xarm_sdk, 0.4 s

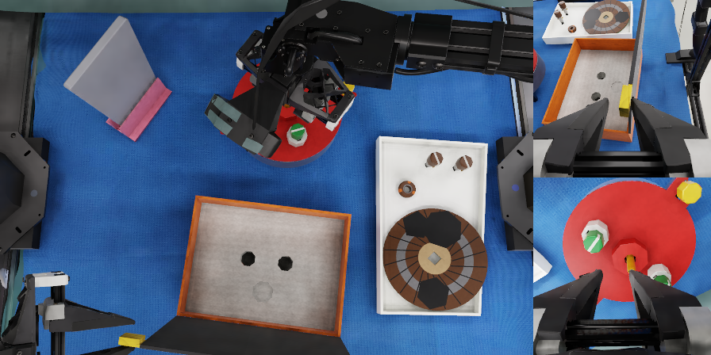R 105 -30 161, 0 1 -100, 59 81 1, 25. L -201 161 244, 10 -87 -48, -99 -4 -14, 21. Camera -141 -7 792, 21 2 -98, 1 -100 -2
right.set_servo_cartesian([104.8, -29.6, 161.5, 179.6, 0.0, 144.2])
right.set_gripper_position(315)
left.set_servo_cartesian([-201.1, 160.8, 244.0, -163.9, -59.9, -101.8])
left.set_gripper_position(260)

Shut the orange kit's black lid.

right.set_servo_cartesian([125.3, -24.1, 153.6, 180.5, 0.2, 166.9])
right.set_gripper_position(309)
left.set_servo_cartesian([-141.2, 153.9, 236.9, -195.3, -60.1, -65.5])
left.set_gripper_position(202)
